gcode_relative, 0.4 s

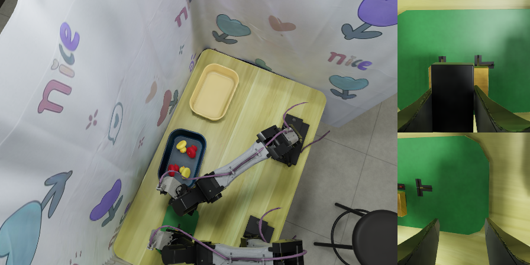R 298 190 100, 45 30 -84, 6 -95 -30, 38. L 279 316 92, 60 2 -80, 11 -99 5, 31. Camera 234 183 1348, 9 -22 -97, -93 -38 0

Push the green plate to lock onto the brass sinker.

T1 G91 G1 X3.1 Y4.2 Z-31.7 A-0.7 B0.5 C0.1 S37.5
T2 G91 G1 X3.4 Y2.4 Z-4.5 A0.0 B-0.1 C0.0 S0.0
